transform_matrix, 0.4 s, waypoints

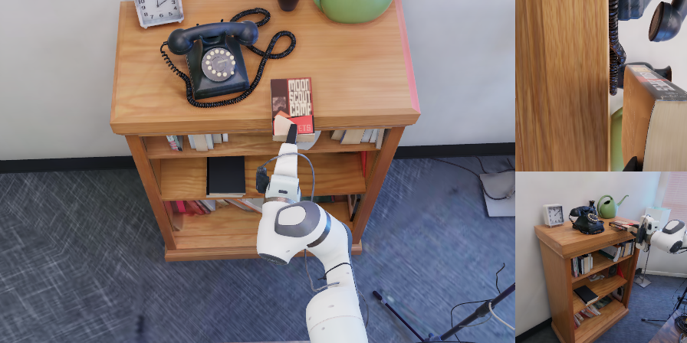R 593 -5 670, 99 -17 -1, 1 1 100, 28. Camera -211 91 2061, 45 0 -89, -1 -100 0
matrix: 0.166 0.012 0.986 0.593 0.986 0.007 -0.166 -0.005 -0.008 1.000 -0.011 0.670; gripper: 0.028

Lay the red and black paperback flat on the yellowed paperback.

matrix: 0.163 0.006 0.987 0.472 0.987 0.003 -0.163 0.010 -0.004 1.000 -0.006 0.683; gripper: 0.000
